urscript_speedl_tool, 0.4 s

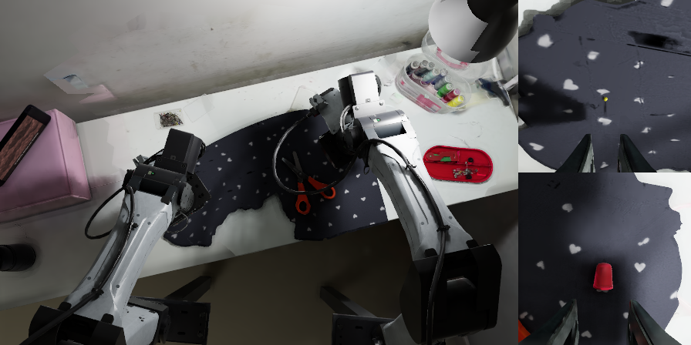R 157 853 194, -11 98 16, 83 0 56, 33. L -145 861 72, 0 100 -1, 82 0 57, 18. Camera 910, 0 99 15, 100 0 0

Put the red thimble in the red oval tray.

speedl(in_tool([0.007, -0.001, 0.013, -0.01, 0.01, 0.04]), a=5) # right
rq_move(171) # right
speedl(in_tool([0.002, 0.004, 0.000, -0.02, 0.01, 0.00]), a=5) # left
rq_move(210) # left
